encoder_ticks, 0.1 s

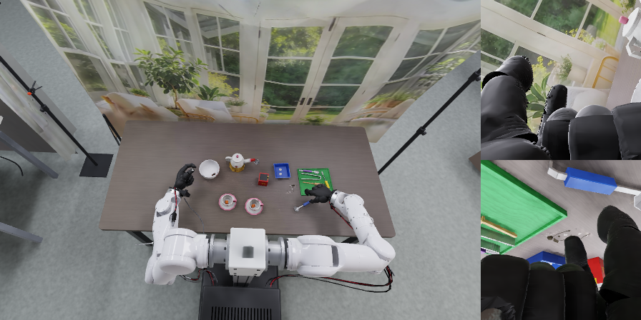R joints -83 -23 51 -72 -48 -44 -21, 380 -353 60, -23 63 -75, -94 -33 1, 26, tips 10 -123 195, 13 -163 191, -3 -123 118, 10 -123 107, 24 -121 99. L joints 102 -67 -94 -82 -44 -6 -27, 472 270 191, 47 -62 63, 77 -7 -64, 28, tips -22 121 197, -21 159 195, -28 122 116, -12 121 111, 6 120 103. Camera -155 36 1408, 49 -1 -87, 2 -100 2
1105,1787,2629,1225,1505,1544,1808,26,10,-123,195,13,-163,191,-3,-123,118,10,-123,107,24,-121,99,3208,1289,977,1121,1542,1982,1740,28,-22,121,197,-21,159,195,-28,122,116,-12,121,111,6,120,103

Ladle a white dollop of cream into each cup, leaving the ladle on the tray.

1110,1771,2623,1252,1477,1514,1777,28,11,-123,195,13,-163,191,-3,-123,118,10,-123,107,24,-121,99,3208,1289,977,1121,1542,1982,1740,30,-22,121,197,-21,158,195,-28,122,116,-12,121,111,6,120,103
